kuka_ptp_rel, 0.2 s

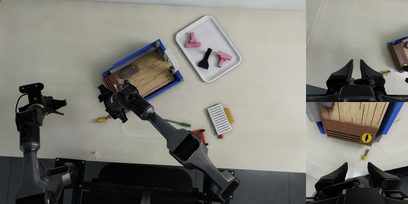R joints 52 133 -115 24 61 91, 268 163 101, -8 43 -90, -75 -63 -23, 59. L joints 17 73 -46 -3 46 4, 267 377 159, 39 10 -92, 24 -97 0, 22. Camera 127 -26 1315, 14 1 -99, 7 -100 0

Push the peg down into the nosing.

R: PTP_REL {A1 0.33, A2 1.24, A3 2.37, A4 3.13, A5 -1.29, A6 4.49}
R: GRIP(58.7)
L: GRIP(22.3)
